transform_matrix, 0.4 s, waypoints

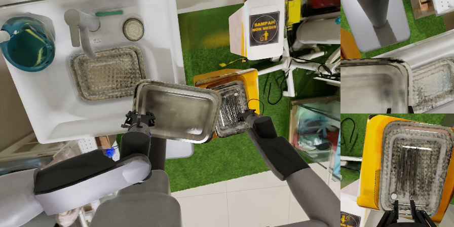R 172 -454 -141, -9 -2 -100, -29 96 0, 21. L 307 -27 133, 4 11 -99, 25 96 12, 32. Camera 508 -149 747, -33 4 -94, -10 -99 -1
right matrix: -0.954 -0.287 -0.087 0.172 -0.286 0.958 -0.025 -0.454 0.090 0.001 -0.996 -0.141; gripper: 0.021
left matrix: -0.968 0.248 0.044 0.307 0.251 0.961 0.113 -0.027 -0.014 0.120 -0.993 0.133; gripper: 0.032

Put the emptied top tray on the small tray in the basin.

right matrix: -0.958 -0.276 -0.081 0.172 -0.275 0.961 -0.021 -0.454 0.084 0.002 -0.996 -0.141; gripper: 0.020
left matrix: -0.969 0.242 0.052 0.308 0.247 0.961 0.123 -0.024 -0.020 0.132 -0.991 0.113
